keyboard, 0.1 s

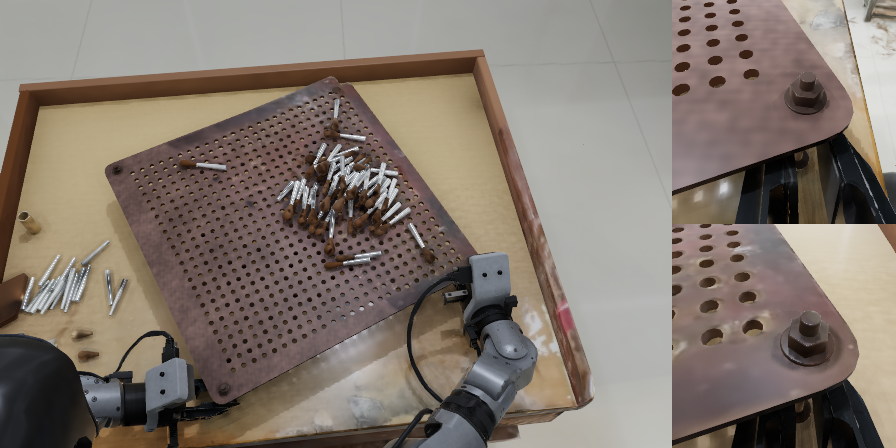R 182 768 395, -16 35 92, 98 1 17, 10. L -134 761 203, 90 40 18, 19 2 -98, 13. Camera 788, 0 86 52, 100 0 0

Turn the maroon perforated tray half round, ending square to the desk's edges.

R> f3 s5 k1 z25 L> a3 w8 i1 q1 z22
